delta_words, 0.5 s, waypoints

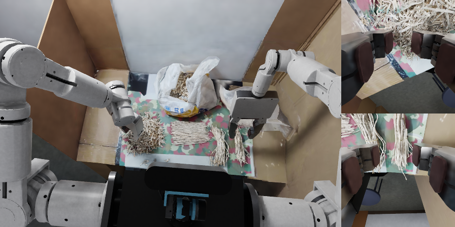R 333 1135 361, 3 97 -23, 100 -4 -6, 70. L -163 1194 385, -1 100 0, 79 0 -61, 44. Camera 1266, 2 93 38, 100 -2 0

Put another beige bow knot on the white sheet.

R right 0 tipaway 0 close 1 L right 0 tipaway 0 open 6
